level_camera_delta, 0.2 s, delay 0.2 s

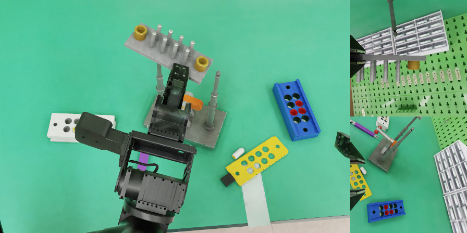R 292 583 266, -43 61 66, 90 37 25, 36. L 7 547 375, 19 9 98, 20 -98 5, 8. Camera 831, 0 88 47, 100 0 0

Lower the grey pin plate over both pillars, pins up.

R500500500500500500501 L539529514507489476492
